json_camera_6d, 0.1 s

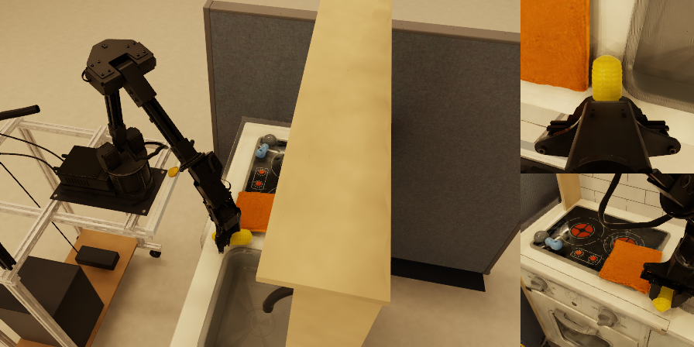R -72 123 856, 1 53 85, -3 85 -53, 27. Camera 753, 1 -66 -75
{"arm": {"position": [-0.072, 0.123, 0.856], "rotation": [1.000, 0.018, -0.019, -0.026, 0.851, -0.525], "gripper": 0.027}}

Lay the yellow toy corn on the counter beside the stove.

{"arm": {"position": [-0.073, 0.124, 0.860], "rotation": [0.999, 0.031, -0.011, -0.032, 0.858, -0.512], "gripper": 0.000}}
